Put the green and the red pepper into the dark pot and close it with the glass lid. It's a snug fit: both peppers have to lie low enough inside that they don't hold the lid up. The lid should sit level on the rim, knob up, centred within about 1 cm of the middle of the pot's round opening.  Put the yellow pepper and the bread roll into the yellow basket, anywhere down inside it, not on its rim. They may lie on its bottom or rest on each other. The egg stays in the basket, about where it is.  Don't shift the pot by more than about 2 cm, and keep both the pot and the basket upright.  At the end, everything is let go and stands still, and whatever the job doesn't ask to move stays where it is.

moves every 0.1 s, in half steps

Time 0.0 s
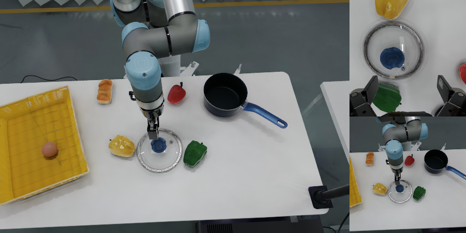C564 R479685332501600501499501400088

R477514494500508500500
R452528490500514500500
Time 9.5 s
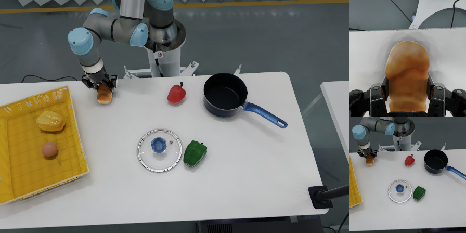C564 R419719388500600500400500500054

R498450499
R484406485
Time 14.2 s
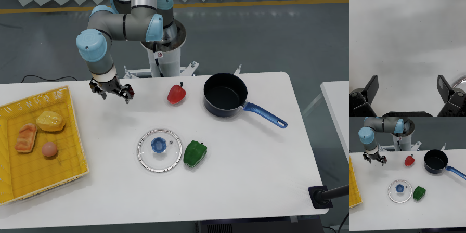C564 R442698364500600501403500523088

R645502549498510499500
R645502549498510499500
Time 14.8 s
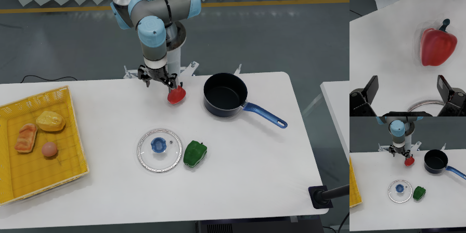C564 R482700378500600500405500532088

R621520541
R584522529500504500500
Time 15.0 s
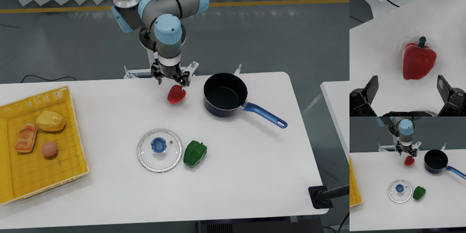C564 R493702381500600500406500533088

R555524518
R521516506
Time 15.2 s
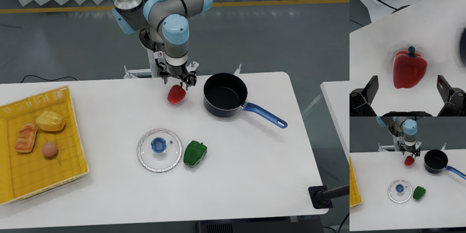C564 R497704383500600500406500534088

R509508502
hold
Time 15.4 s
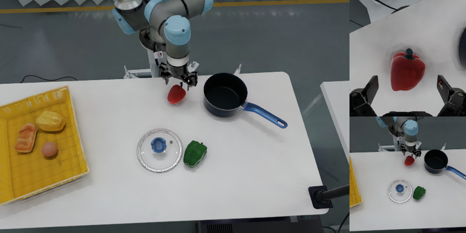C564 R497705383500600500406500534088

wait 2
R499518502
R500536503
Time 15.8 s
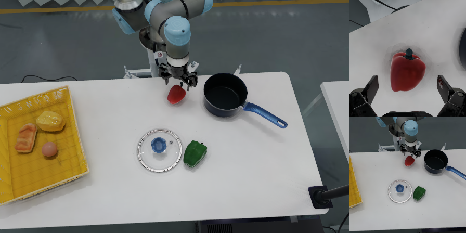C564 R497706383500600500406500534088

R499550504
R500550503
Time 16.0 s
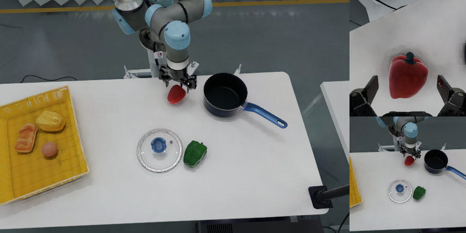C564 R497711383500600500406500534088

R500542500
R500532500
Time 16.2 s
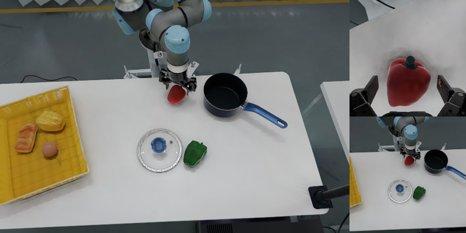C564 R497715383500600500406500534088

R500516500500500500460
R499508502500500500460
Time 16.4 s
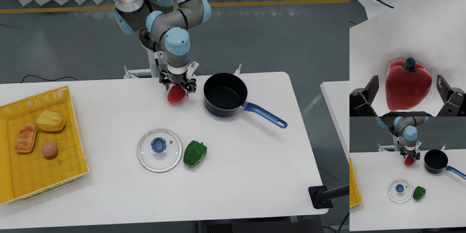C564 R497716383500600500406500534087

R500502500500500500460
R500500500500500500460
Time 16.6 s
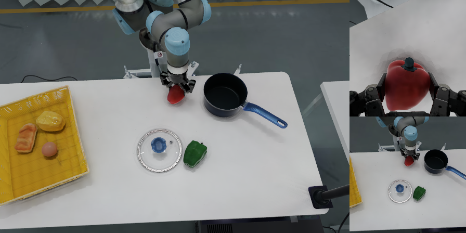C564 R497716383500600500406500534063

R497496503500500500460
R500498500500500500460
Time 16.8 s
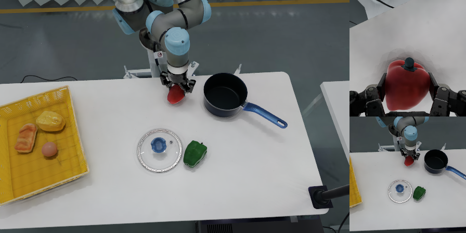C564 R497716383500600500406500534062

R499496502500500500460
hold
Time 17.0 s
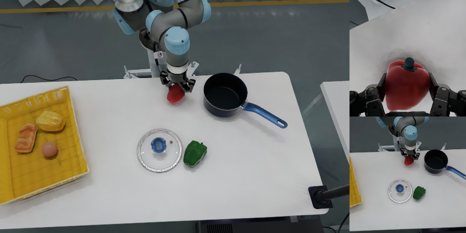C564 R497716384500600501406500534062

hold
hold
R502472501
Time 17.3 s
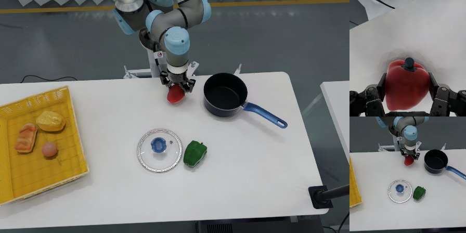C564 R497715384500600501406500534062

R503446500
R524402496498500496490
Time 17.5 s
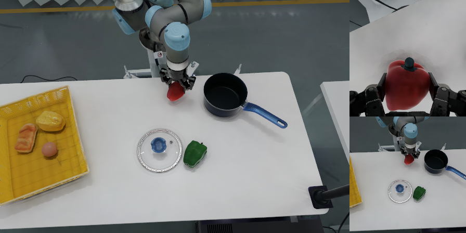C564 R497711384500600501406500534062

R543382494497502495490
R586384489491506483490
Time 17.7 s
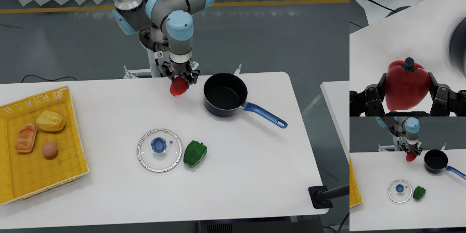C564 R502698383503600499406503535062

R614408486489512476490
R640442482486514466490
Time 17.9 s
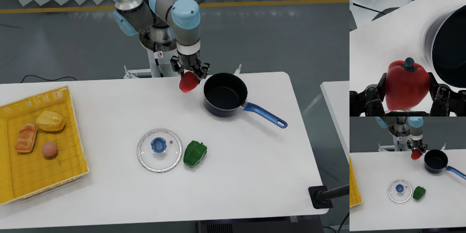C564 R513690381511599495408513538062

R649460481486514466490
R646482481487512469490
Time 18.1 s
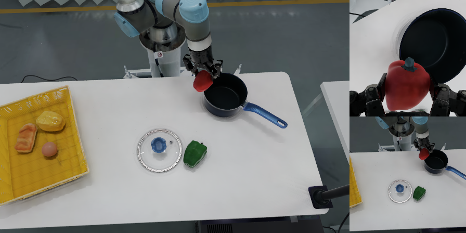C564 R527687379522597489412525541062

R637492482490510474490
R598510486494506485490
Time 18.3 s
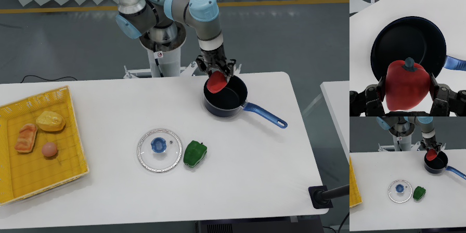C564 R539687378529595485416532543062

R567520490498504493490
R529516495
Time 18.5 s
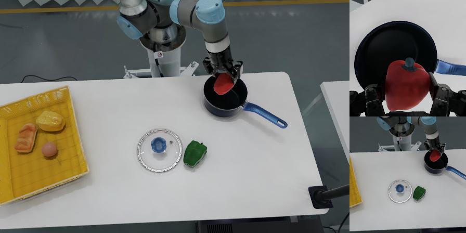C564 R544689377530594485417534544062

R512506497
hold
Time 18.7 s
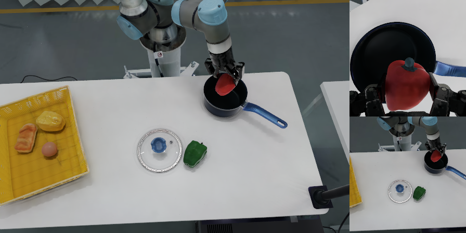C564 R545689377530594485417534544062

hold
R508520496
R516542493
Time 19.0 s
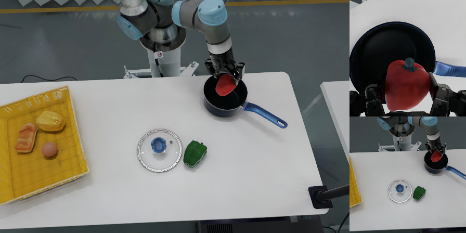C564 R546691376531594484417534544062

R523570490
R526580487
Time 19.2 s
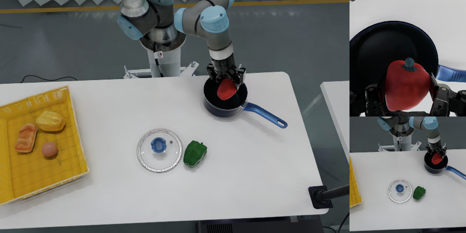C564 R548697375531594484417534544062

R524578489
R520566491
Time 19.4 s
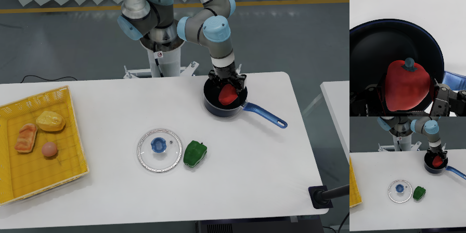C564 R550703374531594484417534544062

R515550494
R512542494
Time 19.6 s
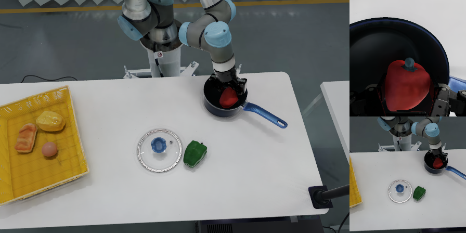C564 R551708373531594484417534544062

R510534498
R507528498
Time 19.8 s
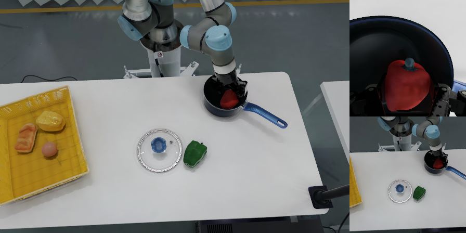C564 R552711373531594484417534544062

R506516499500500500514
R503508500500500500508
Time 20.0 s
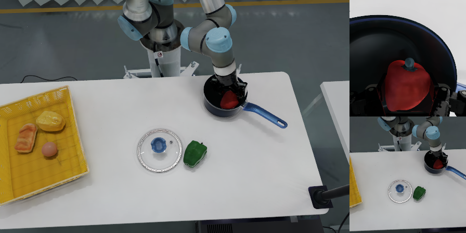C564 R553713373531594484417534544065

R502502501500500500508
hold
